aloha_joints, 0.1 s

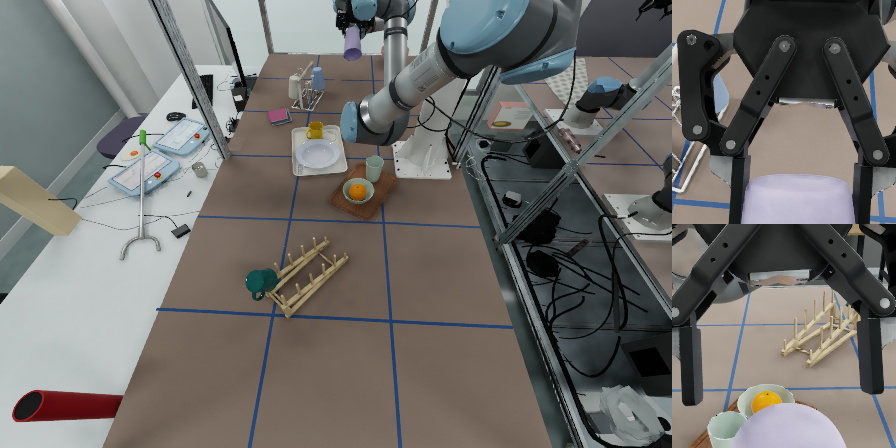R joints 64 -84 116 0 148 28, 354 -278 448, 1 88 -48, 100 -1 0, 62. L joints -30 -166 -98 -82 -116 4, 349 -226 475, 3 -52 -86, -100 -5 0, 88. Camera 377 1048 914, 2 -57 -82, -100 -3 -1
[-0.523, -2.898, -1.708, -1.432, -2.030, 0.078, 1.00, 1.110, -1.469, 2.021, -0.001, 2.586, 0.486, 0.71]

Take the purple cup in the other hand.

[-0.514, -2.893, -1.684, -1.463, -2.021, 0.074, 1.00, 1.110, -1.469, 2.021, -0.001, 2.586, 0.486, 0.26]
